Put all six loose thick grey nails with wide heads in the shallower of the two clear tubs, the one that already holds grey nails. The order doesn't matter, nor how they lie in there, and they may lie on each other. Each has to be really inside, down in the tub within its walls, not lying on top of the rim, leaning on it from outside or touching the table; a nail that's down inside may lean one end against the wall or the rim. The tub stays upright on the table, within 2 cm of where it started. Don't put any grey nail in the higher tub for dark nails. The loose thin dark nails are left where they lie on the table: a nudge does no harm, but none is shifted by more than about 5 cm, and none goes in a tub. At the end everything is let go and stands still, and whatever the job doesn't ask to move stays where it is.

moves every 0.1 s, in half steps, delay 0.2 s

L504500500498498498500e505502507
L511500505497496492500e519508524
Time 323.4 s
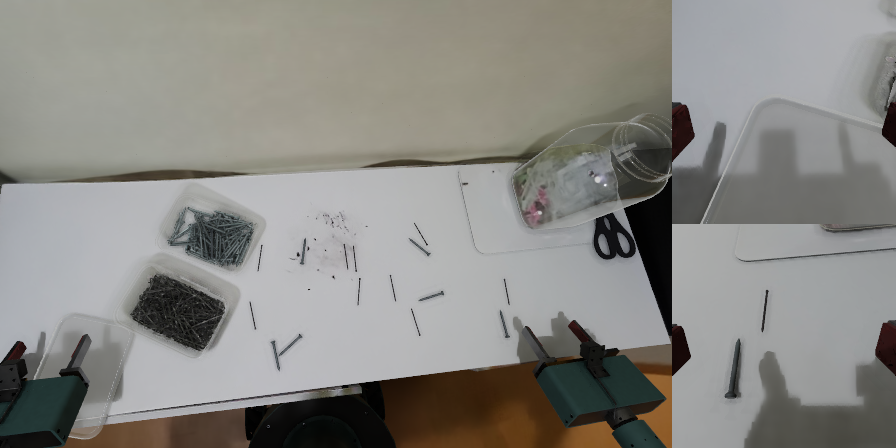C572 R611657259487559579599506512086e638642136 L404658251492563577599499511086e412654136

L525496509494494483500e535512544
L541492513489492477500e550514568
L558484517487494470500e562510588
L577472517488496468500e571502597
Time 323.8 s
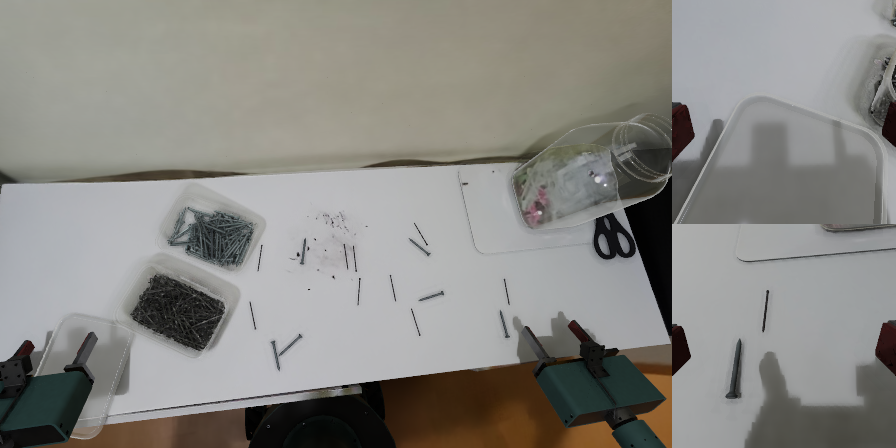C572 R611657259487559579599506512086e638642136 L409658252496569573598489516086e419655145

L587462514488500468500e575492603
L593452511488506468500e574482605
L596446505487510470500e571472603
L589442500489512475500e566466592
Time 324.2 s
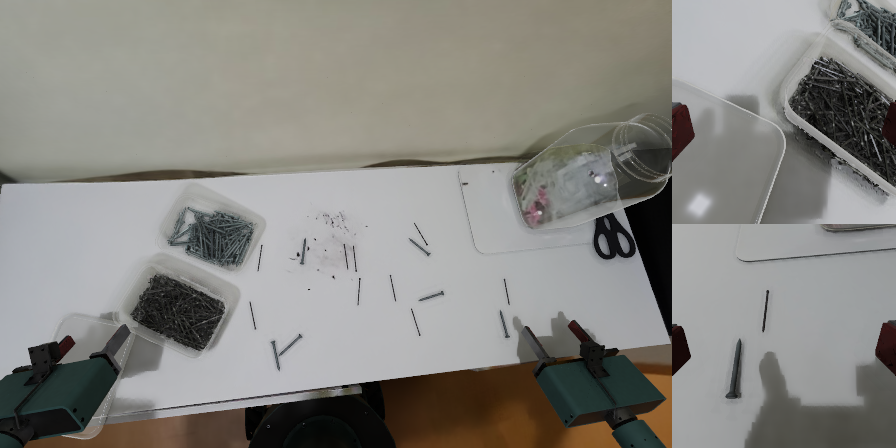C572 R611657259487559579599506512086e638642136 L425652254511575566594471518086e432655163

L575446497492512481500e554464575
L557456497495510487500e540470553
L532474498497506494500e525482531
L512490499e509492511
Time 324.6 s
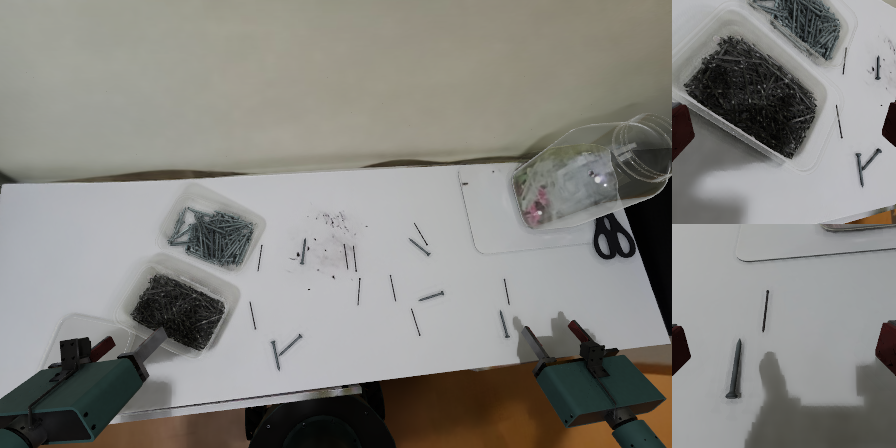C572 R611657259487559579599506512086e638642136 L442641253529577558589457513086e444649180

hold
hold
hold
hold
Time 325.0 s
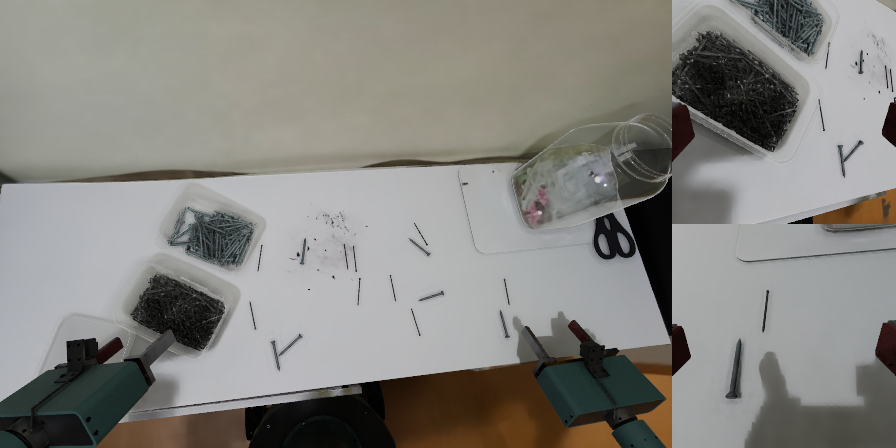C572 R611657259487559579599506512086e638642136 L445639253531577556589455512086e447647184

L510502503500504500500e502500500
L535508510497516506500e503496506
L567516516494530515500e504492517
L593524517492544521500e505490523
L609532513489554527500e507486529
L616540503488558531500e508484531
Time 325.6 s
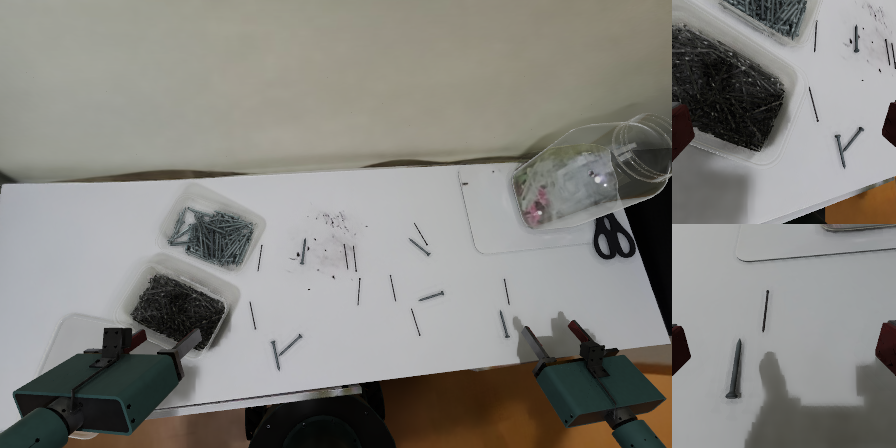C572 R611657259487559579599506512086e638642136 L458643255534583545593465493086e448645187

L614548491488560533500e509482529
L603554482488560535500e509482529
L586556474486556535500e509480529
L564552471488548531500e509482525
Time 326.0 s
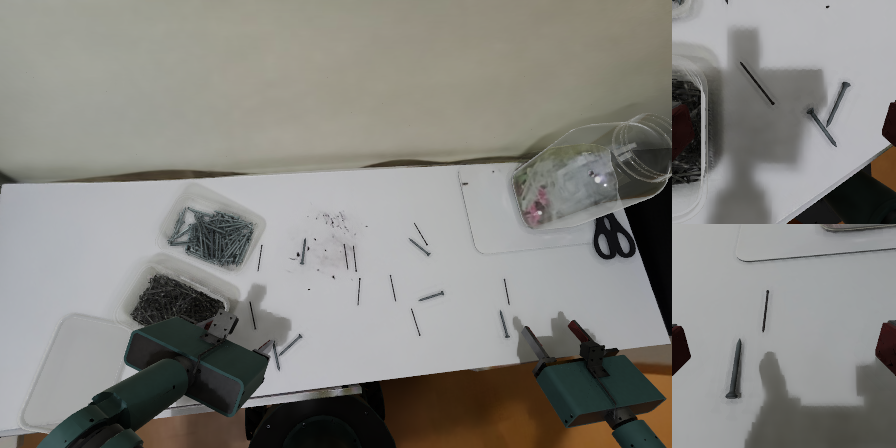C572 R611657259487559579599506512086e638642136 L483653254527594522587486453086e449642193

L545546473491540527500e508486519
L529536479492530521500e506488515
L513522489494516513500e505492511
L504508496498504504500e502498504
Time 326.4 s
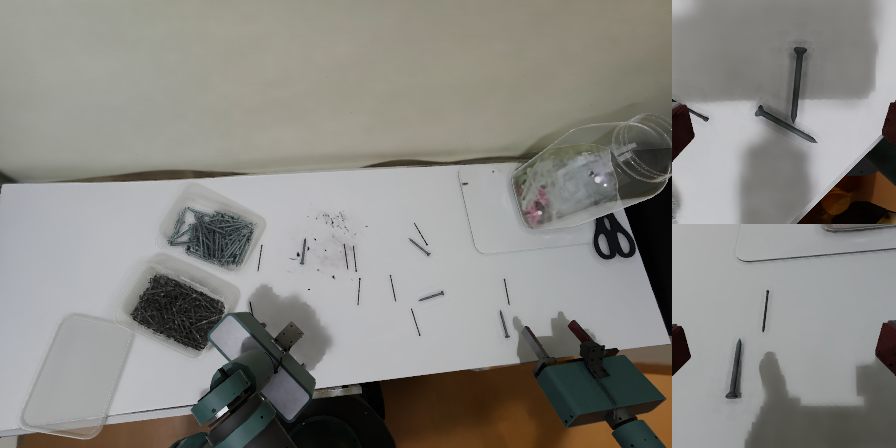C572 R611657259487559579599506512086e638642136 L493663248511599508570498429086e451639197

hold
hold
hold
hold
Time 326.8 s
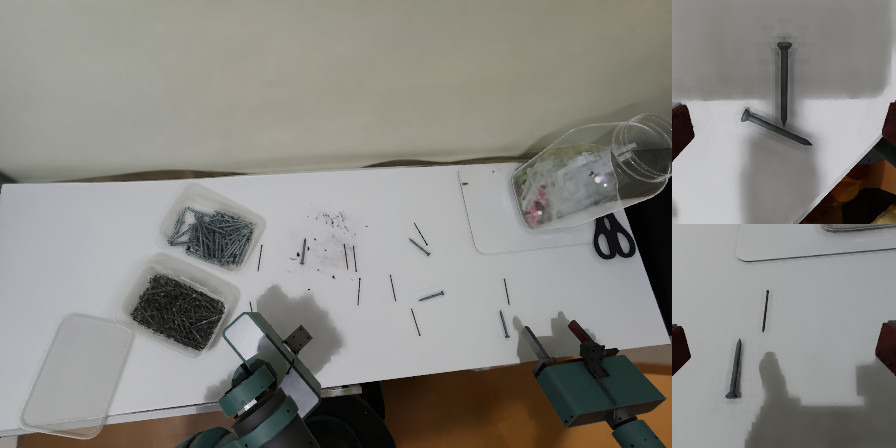C572 R611657259487559579599506512086e638642136 L494664248509599506569498428086e451638198

L500506502500500500460
L500512502500500500460
L500514502500502500460
L500516502500502500469
L500516500500500500486
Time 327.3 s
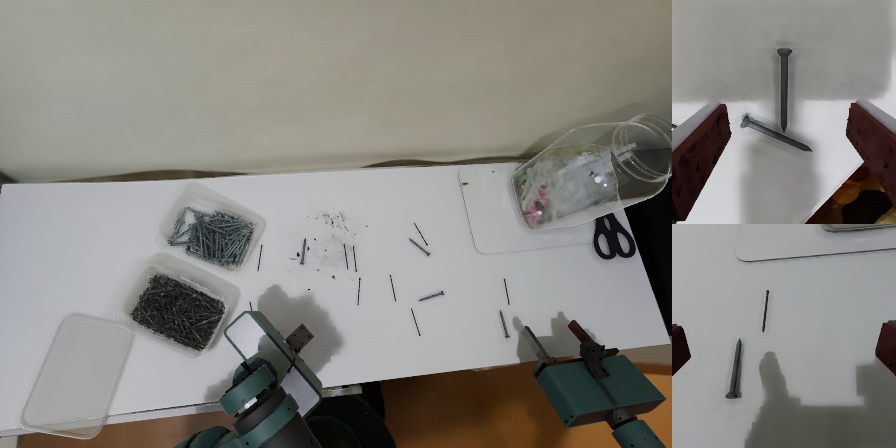C572 R611657259487559579599506512086e638642136 L495665248510599507569498427043e451638198

L500514500
L500514502e507504489
L500516502e508504487
L500518500
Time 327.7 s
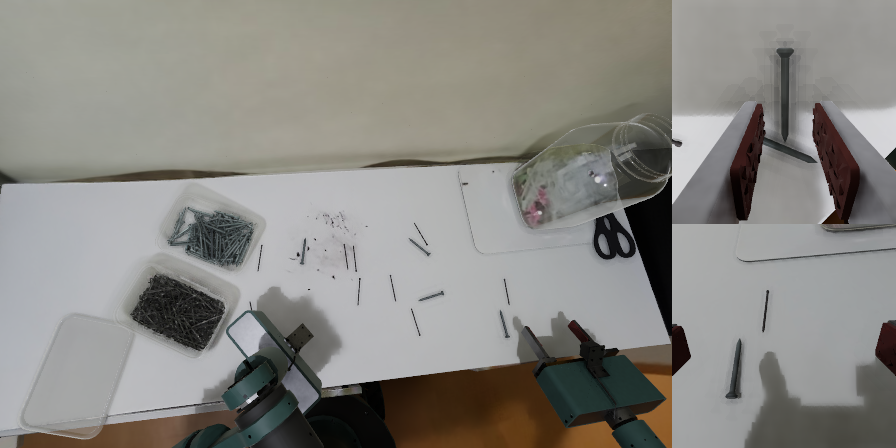C572 R611657259487559579599506512086e638642136 L494669249509599507568499427021e450640197

L500518500
L500514500
L500510500
L500506500500500500480
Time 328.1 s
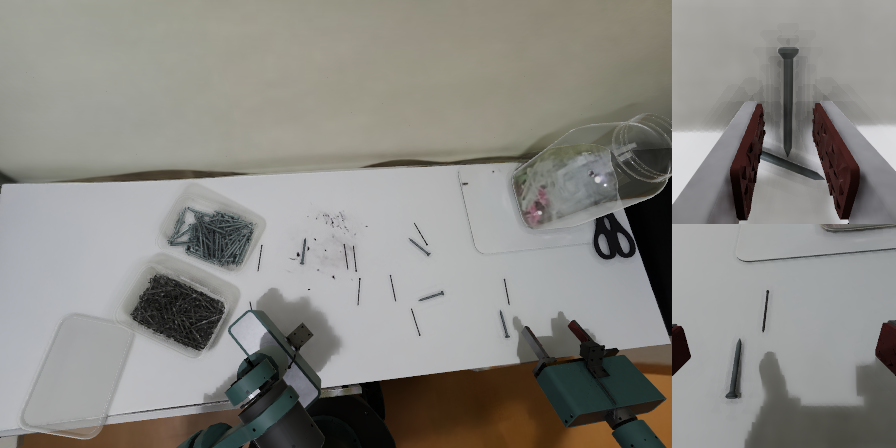C572 R611657259487559579599506512086e638642136 L495672249510599507568498427021e450640195

L500502500500500500480
L500500500500500502495
hold
hold
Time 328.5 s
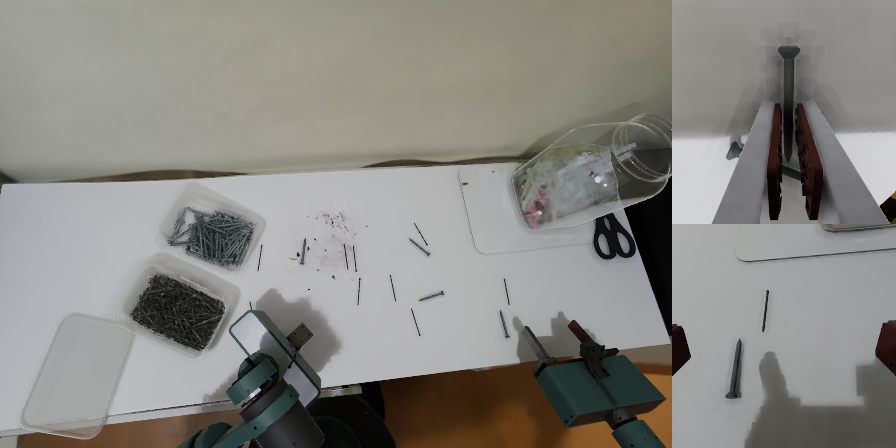C572 R611657259487559579599506512086e638642136 L495673249510599507568498427005e450641195

L500488500
L500476500
L500472500
L500472500e518492500
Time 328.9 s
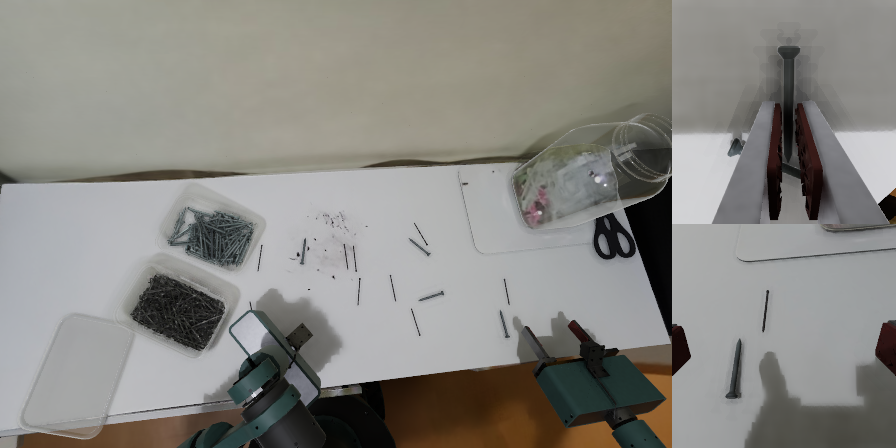C572 R611657259487559579599506512086e638642136 L494672249509599506568499427005e451640195

L500472500e518492498
L502472500
L502478500
L500478500
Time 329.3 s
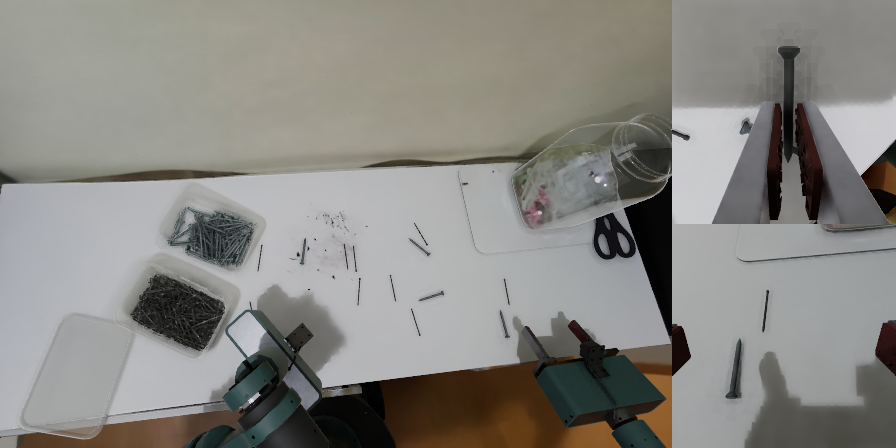C572 R611657259487559579599506512086e638642136 L494666249509599506569499427005e454638196

L500474500
L500472502
L500472502
L500472500
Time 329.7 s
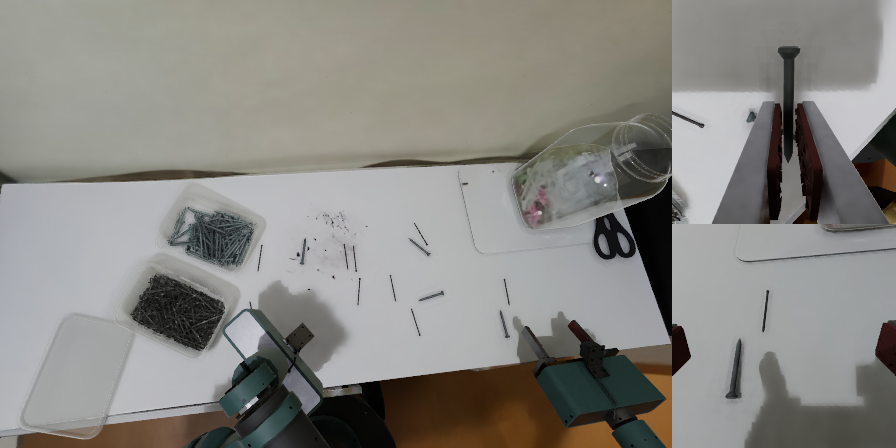C572 R611657259487559579599506512086e638642136 L494661249509599507568499427005e456636198

L500472500
L500478500
L502490500
hold
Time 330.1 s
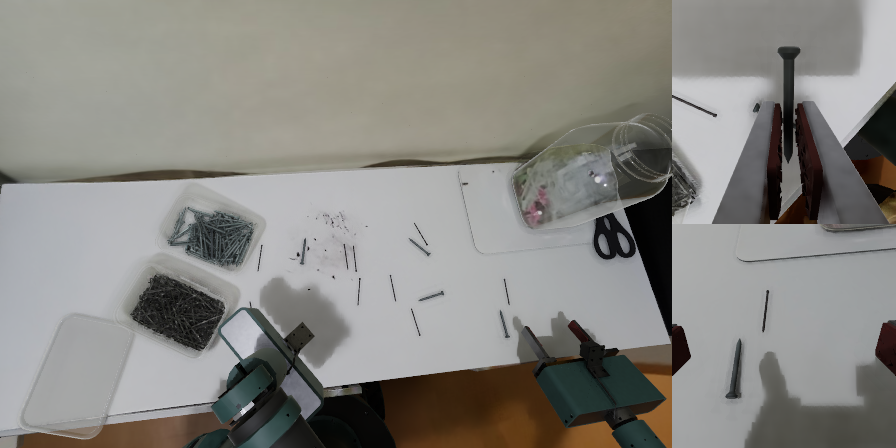C572 R611657259487559579599506512086e638642136 L494655249509599507568499427005e457634200

hold
hold
L492502513502494500496e493498505
L474510547504478504496e484492520
L449518591505458511496e471480541
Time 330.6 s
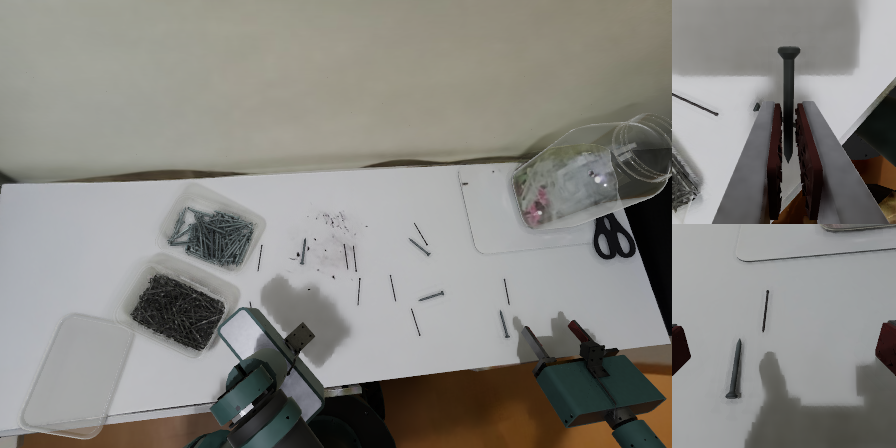C572 R611657259487559579599506512086e638642136 L494654249509599507569499428005e457633201

L423518624507440511496e461468556
L399512641511430511496e452458563
L382500645513428510496e450448565
L378490635514430504496e453446559
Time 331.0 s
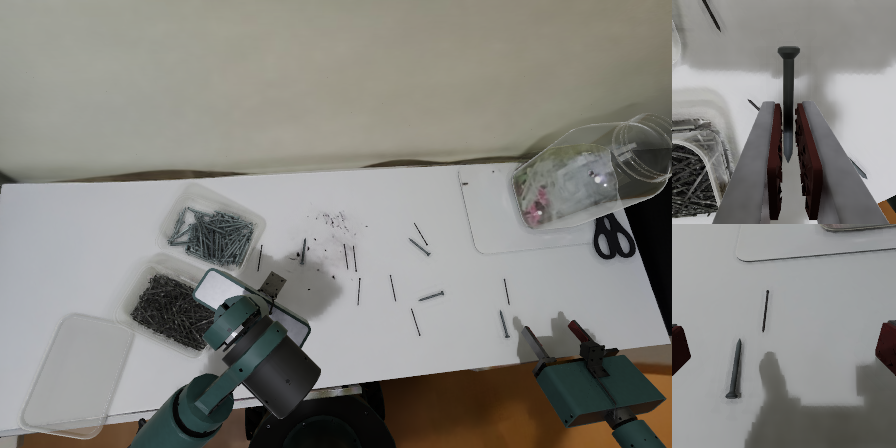C572 R611657259487559579599506512086e638642136 L481658270499599512591506458005e451628209

L388484614514438502496e458448549
L410482584512454501496e465456538
L444486548508474499496e479472522
L478494518502490500496e493490507
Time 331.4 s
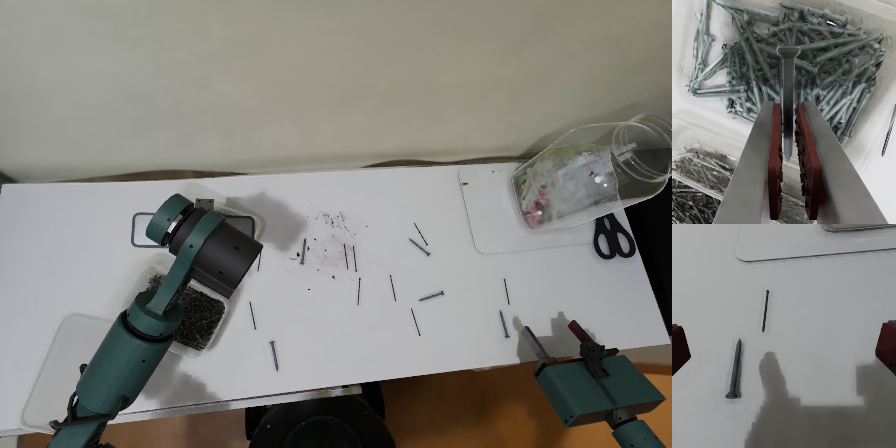C572 R611657259487559579599506512086e638642136 L455656299487597519599511511005e442617221

L498500504
hold
hold
hold
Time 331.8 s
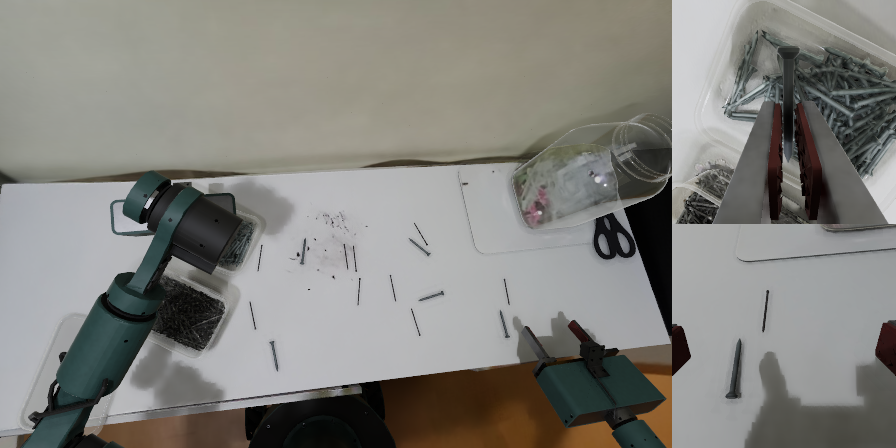C572 R611657259487559579599506512086e638642136 L451656301486597519598511516005e440615223

L500510500
L500520500
L498524500
L498526498
L500526500
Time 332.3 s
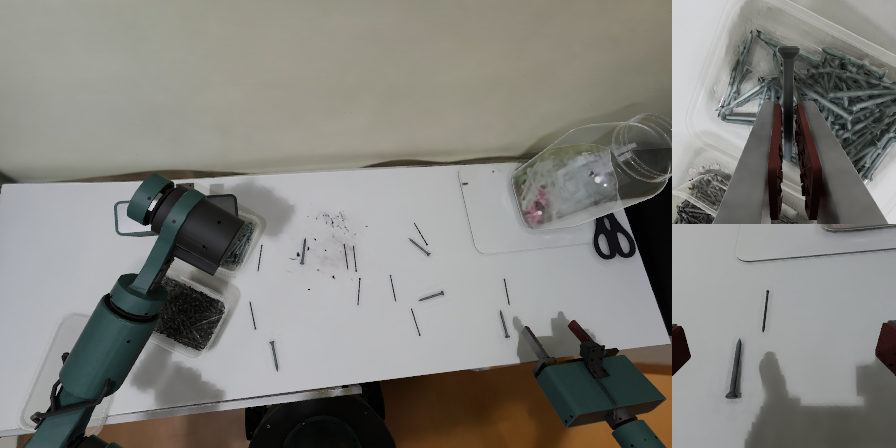C572 R611657259487559579599506512086e638642136 L452659301487597519598510516005e440615222

L500524500
L500514500
L500514500
L500516500
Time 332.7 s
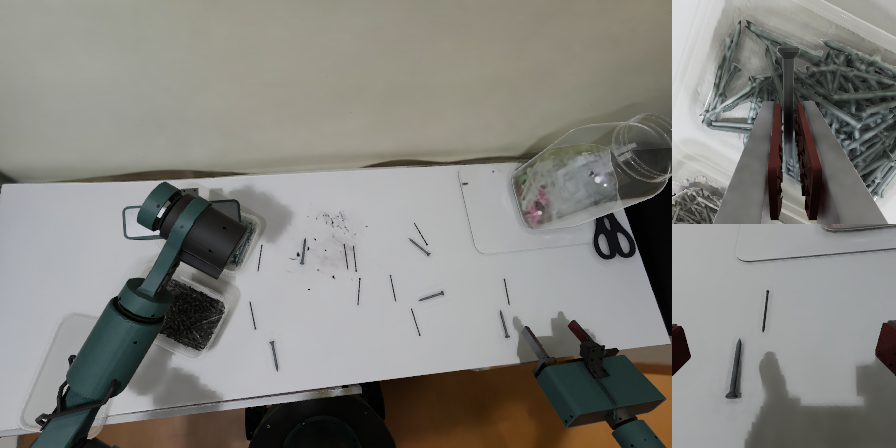C572 R611657259487559579599506512086e638642136 L452663301487597519598510516005e440617221

L500516498
L500510500500500500516
L498506500500500500516
L500490500500500500509
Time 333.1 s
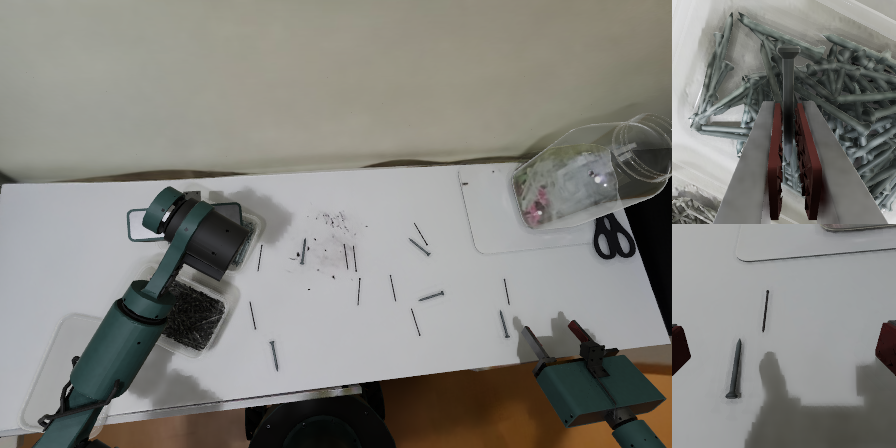C572 R611657259487559579599506512086e638642136 L452666301487597519598510516011e439618221

L500478500
L500472500
L500472500
L500472500
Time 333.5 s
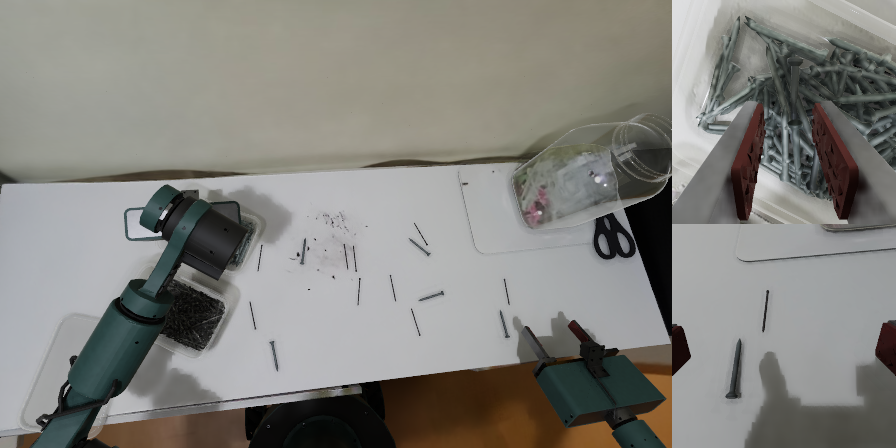C572 R611657259487559579599506512086e638642136 L452664301486597519598511516020e439617221

L500484500
L500496500
hold
hold
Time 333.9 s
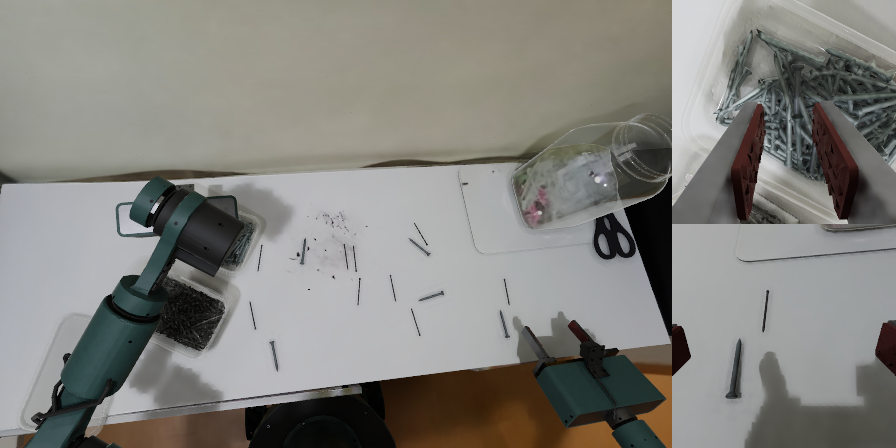C572 R611657259487559579599506512086e638642136 L452659301486597520598511516020e440616222

hold
L529504497500504498500e508500497
L600514489503516494500e531500494
L672520472503526490500e554500486
L705520453502530486500e564496483
L687512447502528486500e558496483
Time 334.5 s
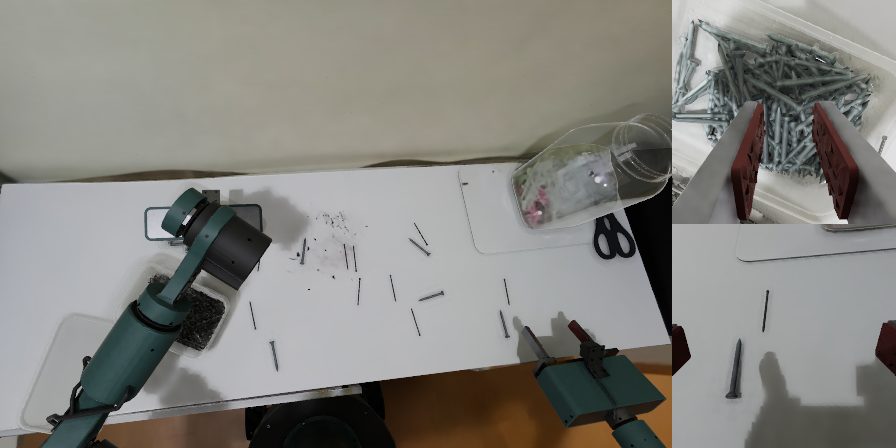C572 R611657259487559579599506512086e638642136 L467661299491597522599508508020e444616221

L619504460501518492500e540496487
L546502483500508496500e515500494
L506502497
hold
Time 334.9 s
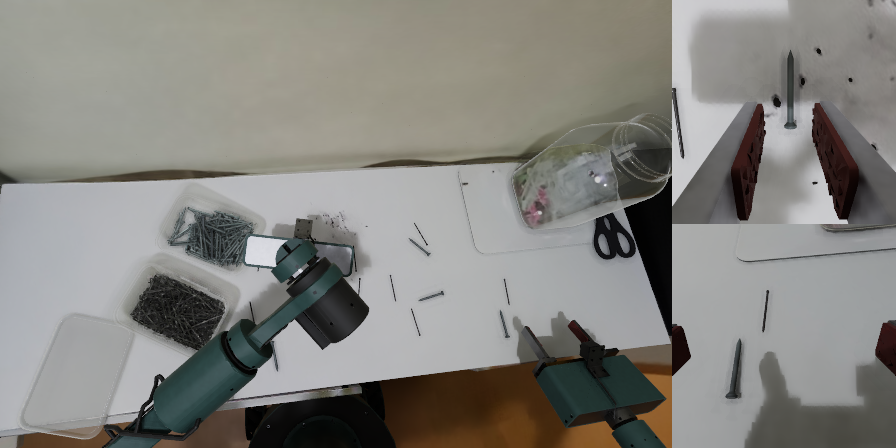C572 R611657259487559579599506512086e638642136 L500663290503597523600499491020e454615218

hold
hold
L500508504
L499518510
L499522510
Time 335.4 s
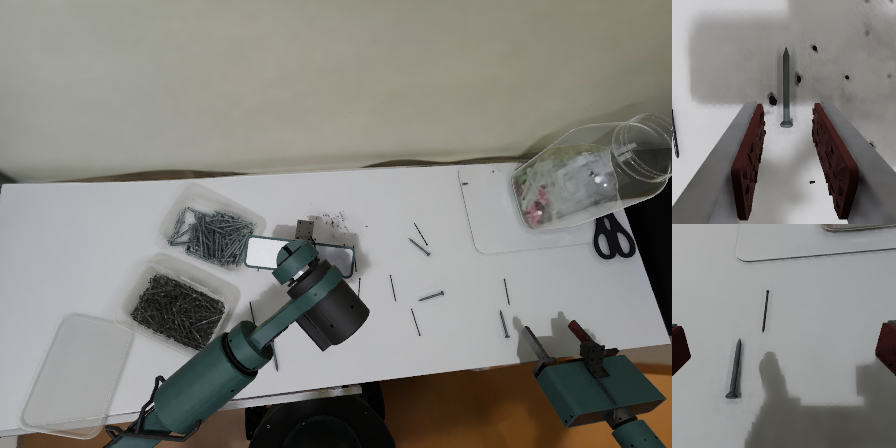C572 R611657259487559579599506512086e638642136 L500663291503597523600499491020e454615218

L499522510500498500500
L499522510
L499520510
L499518506
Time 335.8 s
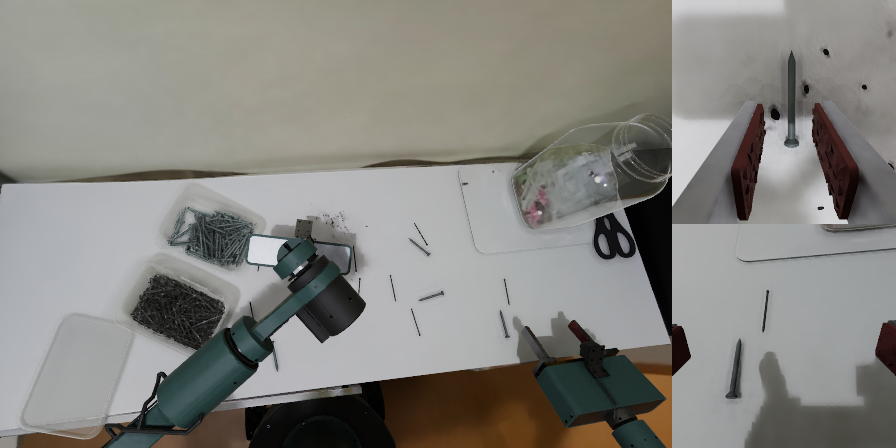C572 R611657259487559579599506512086e638642136 L499669293503597523600499492020e454615218

L502518502
L500514500
L500510500
L500506500500500500480
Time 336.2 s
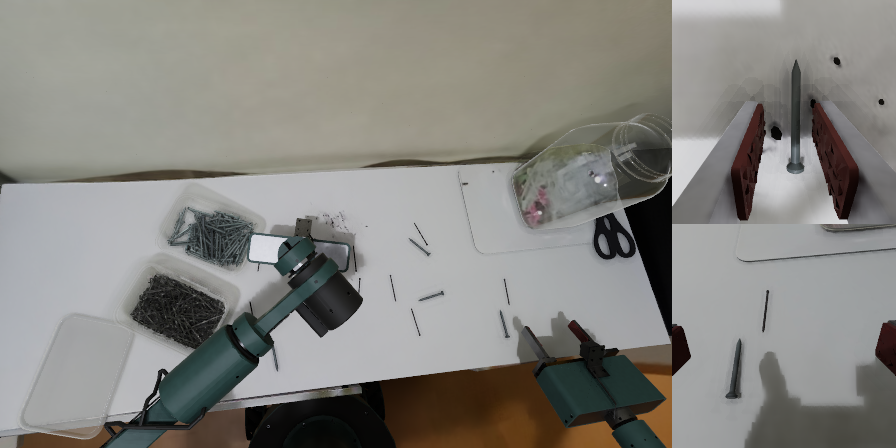C572 R611657259487559579599506512086e638642136 L499672294503597523600499492020e454615219

L500500500500500500480
L500500500500500500494
L500500500500500500495
L500500500500500500495
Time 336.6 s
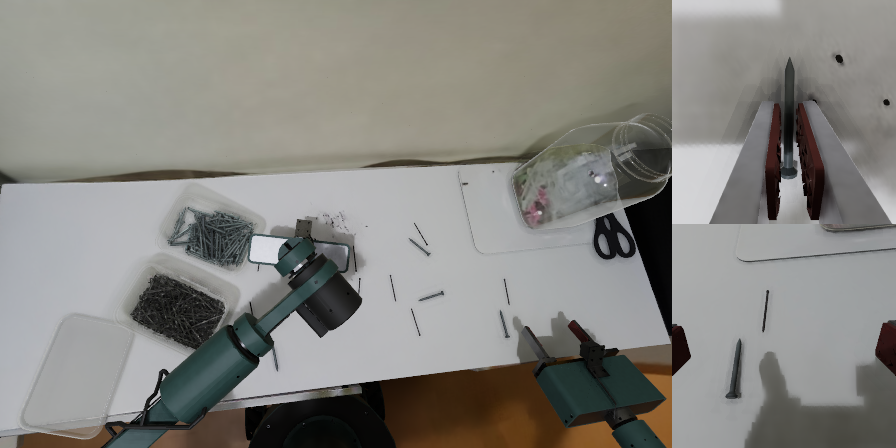C572 R611657259487559579599506512086e638642136 L499673294503597523600499492006e454615218

L500488500
L500476500
L500474500
L500472500
L500472500
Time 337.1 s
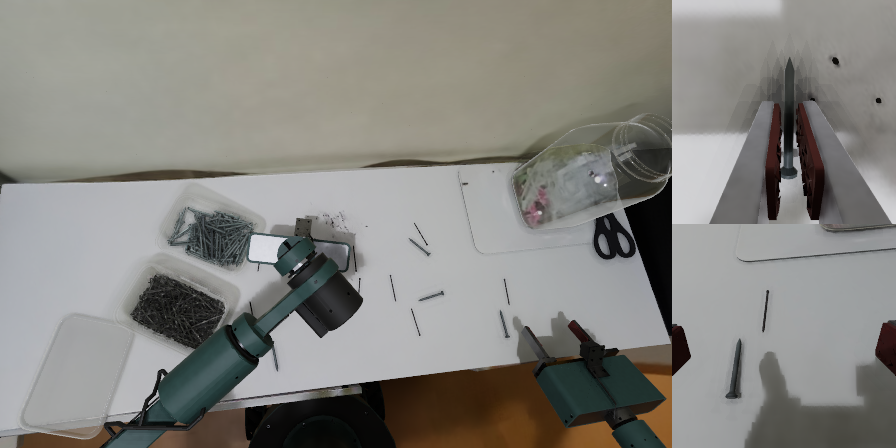C572 R611657259487559579599506512086e638642136 L499670294503597523600499492006e454614219

L502472500
L502472500
L500472500
L500484502
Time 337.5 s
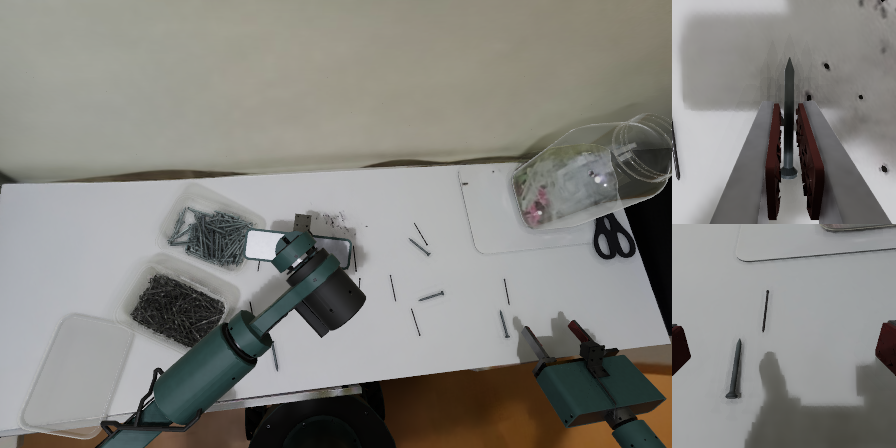C572 R611657259487559579599506512086e638642136 L499665294502597523600499492006e454613220

hold
hold
hold
L473502507500492502495e490508501
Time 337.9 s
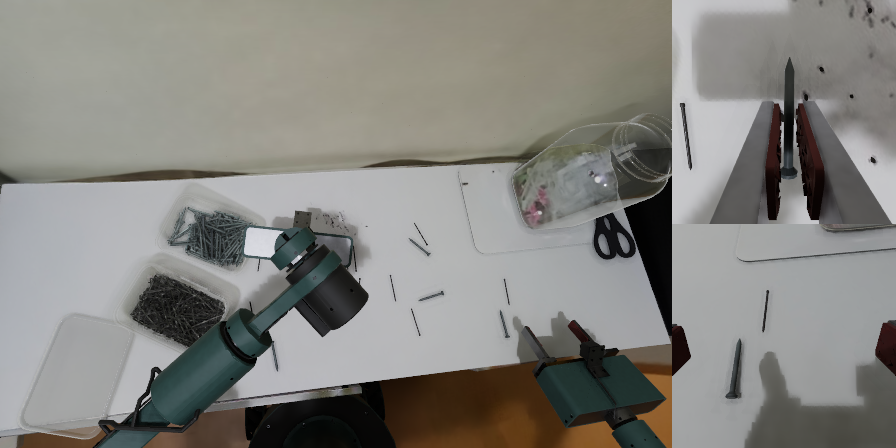C572 R611657259487559579599506512086e638642136 L499662294502597523600500492006e454612220

L400504525502474502495e460526501
L322504540505456505495e426546499
L279502535507448507495e410548496
L288496520507450507495e414542492
L356496505505466507495e442526493
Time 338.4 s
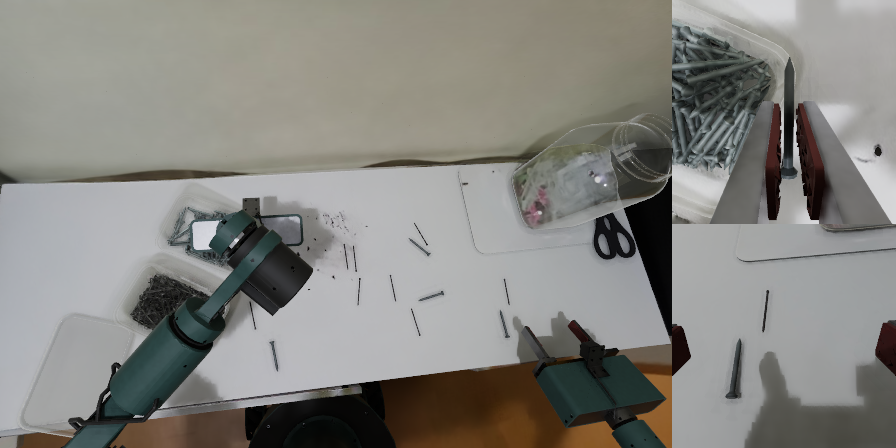C572 R611657259487559579599506512086e638642136 L472661300495596526599501515006e445617220

L444498499502486504495e478510495
L492500499
hold
hold
